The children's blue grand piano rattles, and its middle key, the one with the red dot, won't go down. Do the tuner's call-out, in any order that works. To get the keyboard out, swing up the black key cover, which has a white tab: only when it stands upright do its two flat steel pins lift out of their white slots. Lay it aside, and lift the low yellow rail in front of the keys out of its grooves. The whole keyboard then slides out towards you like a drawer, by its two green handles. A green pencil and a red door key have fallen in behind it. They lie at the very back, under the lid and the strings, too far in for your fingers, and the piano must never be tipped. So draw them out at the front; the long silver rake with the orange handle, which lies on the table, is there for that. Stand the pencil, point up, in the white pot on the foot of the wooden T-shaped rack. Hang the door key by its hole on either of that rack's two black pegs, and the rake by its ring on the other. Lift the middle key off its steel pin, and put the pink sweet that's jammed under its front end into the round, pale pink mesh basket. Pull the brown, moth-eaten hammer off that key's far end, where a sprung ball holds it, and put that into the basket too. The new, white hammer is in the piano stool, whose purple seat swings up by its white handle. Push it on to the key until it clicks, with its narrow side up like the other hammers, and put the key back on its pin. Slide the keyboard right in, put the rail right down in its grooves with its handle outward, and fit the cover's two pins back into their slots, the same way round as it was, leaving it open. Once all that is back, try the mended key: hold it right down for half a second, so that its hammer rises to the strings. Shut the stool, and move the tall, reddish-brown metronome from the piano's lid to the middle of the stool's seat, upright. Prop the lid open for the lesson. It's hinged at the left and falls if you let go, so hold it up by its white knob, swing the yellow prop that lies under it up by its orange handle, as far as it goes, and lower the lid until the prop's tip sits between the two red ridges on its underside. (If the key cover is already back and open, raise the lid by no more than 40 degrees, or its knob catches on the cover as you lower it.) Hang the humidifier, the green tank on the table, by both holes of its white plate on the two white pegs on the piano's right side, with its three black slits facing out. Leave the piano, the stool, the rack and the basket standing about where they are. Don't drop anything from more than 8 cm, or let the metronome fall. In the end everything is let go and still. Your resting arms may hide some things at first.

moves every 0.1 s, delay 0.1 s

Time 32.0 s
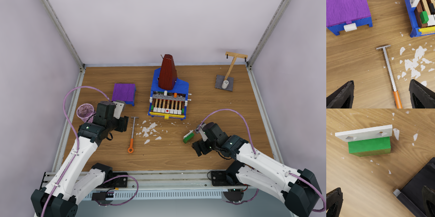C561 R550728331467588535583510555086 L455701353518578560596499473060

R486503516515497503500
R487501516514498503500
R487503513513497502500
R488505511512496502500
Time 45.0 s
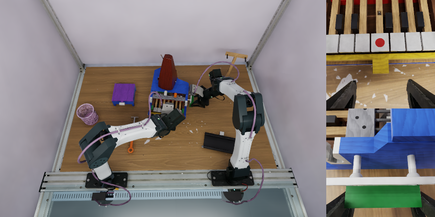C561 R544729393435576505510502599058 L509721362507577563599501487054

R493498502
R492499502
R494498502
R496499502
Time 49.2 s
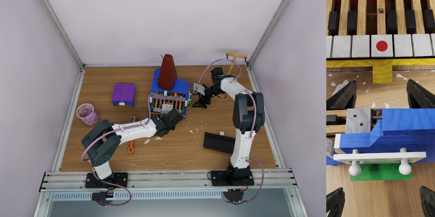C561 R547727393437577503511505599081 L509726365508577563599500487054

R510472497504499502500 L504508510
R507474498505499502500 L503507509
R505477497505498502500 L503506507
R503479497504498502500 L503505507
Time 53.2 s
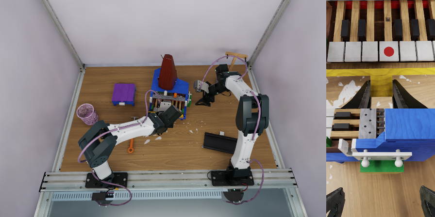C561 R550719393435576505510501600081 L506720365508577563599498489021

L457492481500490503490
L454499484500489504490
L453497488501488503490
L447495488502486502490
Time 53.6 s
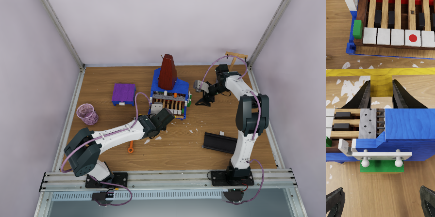C561 R550719393435576505510501600081 L496717360505578563600498495021

L454492493502487501490
L453494495503487501490
L452498497502487502490
L446502496502486503490
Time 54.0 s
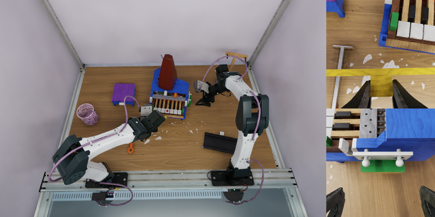C561 R550720393435576505510502600081 L483717356498578563600498506021

L454499497502488502490
L456500499502488502490
L455502500502488502490
L449506501501487503490
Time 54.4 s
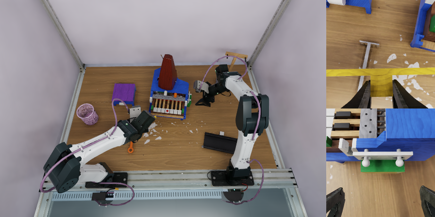C561 R550720393435576505510502599081 L470719355491578562599498517021

L458504500502489502490
L461504504502491502490
L463506507502491501490
L457509510502490501490
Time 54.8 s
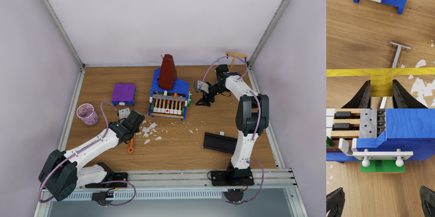C561 R550720393435576505510502599081 L456722355482578559596500530021

L468507509502493500490
L473507512503494499490
L474508517503495499490
L468512521503493499490
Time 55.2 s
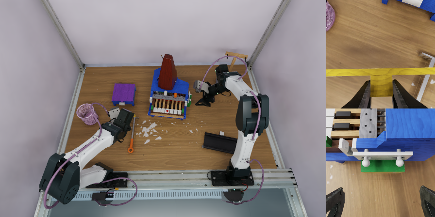C561 R550720393435576505510502599081 L444726357474579556592502540021

L474512519502494500490
L480516518502496500490
L485517518503497499490
L484518518504497499490
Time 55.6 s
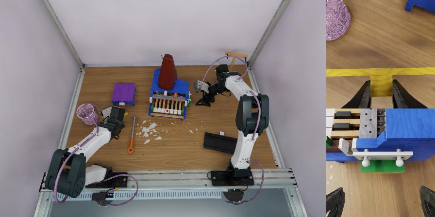C561 R550720393435576505510502599082 L434731360469579553588502548021

L486513515504497499490
L495511513505500499490
L501509511505501499490
L502511508504501499490
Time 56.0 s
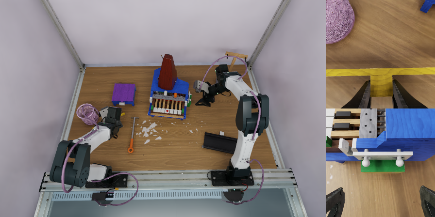C561 R550720393435576505510502599082 L429737363467579552586502551021

L501510506503501499490
L501508506503501499490
L501504506503500500490
L501504506503500500490
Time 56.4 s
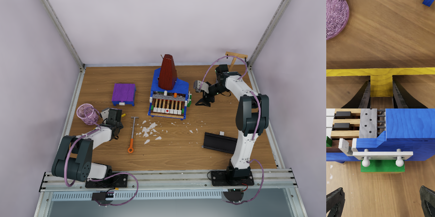C561 R550720393435576505510502599082 L429741363468579552586502551021

L501505505
L501506504
L500505503
L500502503
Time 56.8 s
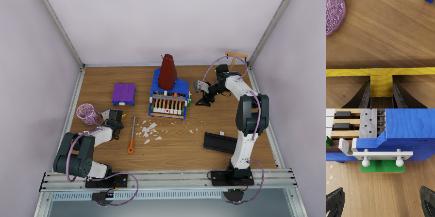C561 R550720393435576505510502599082 L430743364468579553586501551021

L500500502
hold
hold
L500500501501500500521
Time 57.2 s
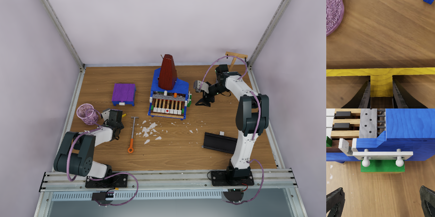C561 R550720393435576505510502599082 L430743364468578553586500551021

L500500501501500500521
L500500501501500500520
hold
hold
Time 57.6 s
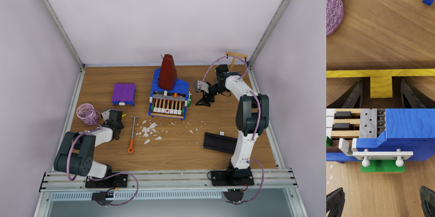C561 R550720393435576505510502599082 L430743365468578554586500551041

hold
hold
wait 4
R512499491500500501462 L503493495
R524497482500500501462 L505487489
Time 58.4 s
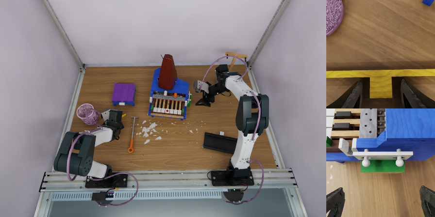C561 R550720393435576505510502599082 L430743365468578554586500551041

R529495478501500502474 L506483487
R513487473503499503500 L508478483
R491482468505497504500 L507478479
R478483470505495505500 L504483480497498502500
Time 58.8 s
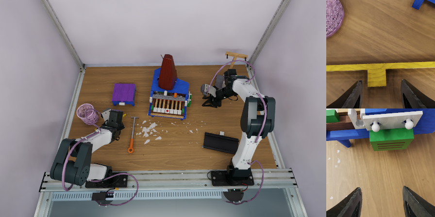C561 R559722388436577505515506599044 L432739363470577557587498549041

R465484477505495505500 L505486488498503502500
R458486487505497505500 L507489496498509502500
R458490490504499505500 L509490502499512501500
R455490491503500505500 L514489505500517500500
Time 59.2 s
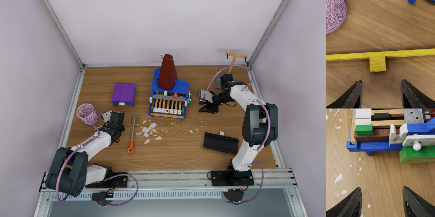C561 R551720376435576502510506599044 L434736359471577556589500546041

R455488494504501505500 L518489506500520499500
R458488497504501505500 L518490507501520499500
R470489500504501504500 L520489509502522498500
R484490505504502503500 L522488511502525498500
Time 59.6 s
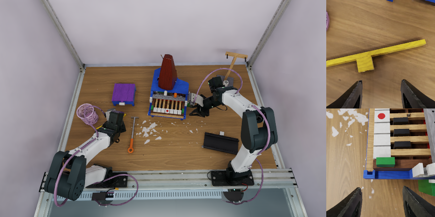C561 R540719371433575501509506599044 L438734360479578559595501532041

R494492507504502502500 L524487511503528497500
R497493506504501502500 L527486512503530497500
R497493504504500501500 L528484514504531497500
R497493504504500501500 L530482514505531497500
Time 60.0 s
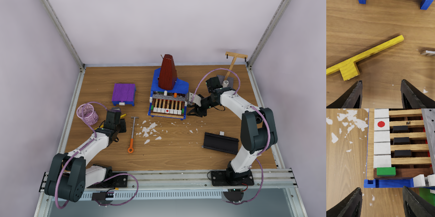C561 R536718372432574503510506599044 L443734362495579561600500508041

R497494503503500501500 L531480516505532496500
R497496502 L531478518506532496500
R498499501 L532475521506532495500
L532475520506532495500
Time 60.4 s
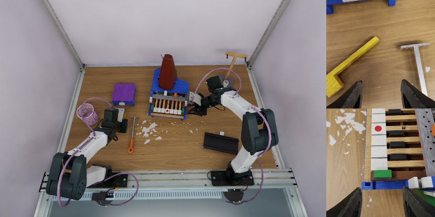C561 R536716373432573505511503599044 L449733363513579559598498481041

L533475519506533495500
L532476516506533495500
L532477513505533496500
L531479510504533496500
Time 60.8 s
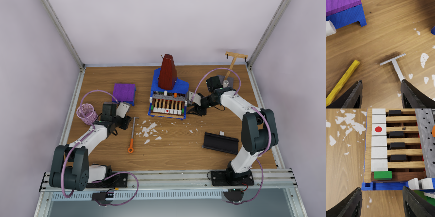C561 R536716373432573505511503599044 L456730368530577556590497456041

L531479509503533496500
L530480508502533495500
L530481506502533495500
L529481505501533495500
